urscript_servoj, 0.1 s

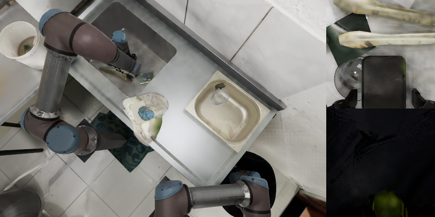R joints 42 16 63 -151 -93 -84, 421 -582 275, -24 19 -95, -57 77 30, 42. L joints 102 -30 105 -164 -87 -18, 523 552 625, -3 5 -100, -50 86 6, 88. Camera 264 -24 1893, 13 12 -98, 66 -75 0
servoj([0.7352, 0.2714, 1.1080, -2.6404, -1.6262, -1.4639]) # right
rq_move(132) # right
servoj([1.7765, -0.5242, 1.8321, -2.8549, -1.5159, -0.3121]) # left
rq_move(0) # left

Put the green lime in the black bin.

servoj([0.7360, 0.2795, 1.0987, -2.6386, -1.6257, -1.4631]) # right
rq_move(249) # right
